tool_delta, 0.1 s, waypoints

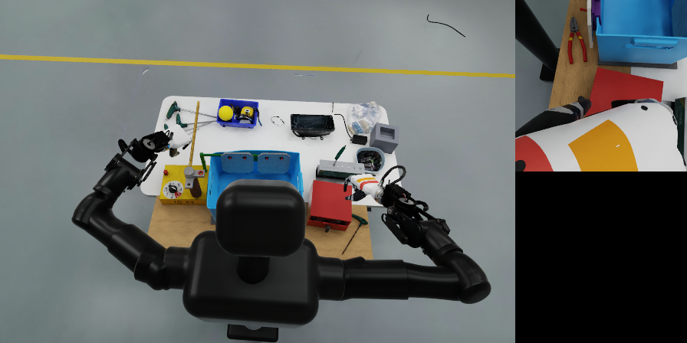R 330 1014 491, -60 80 -3, -5 0 100, 21, tips -40 129 184, -44 173 202, -47 126 145, -65 132 133, -87 137 128. L -279 1014 674, 0 100 1, 63 -1 77, 18, tips 36 110 196, 39 164 208, 41 119 149, 61 124 139, 84 127 136. Camera 1284, 1 87 50, 100 -2 0

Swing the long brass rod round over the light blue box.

R501501500500500500506t500501500i500499500l500500500 L493501509501498502498
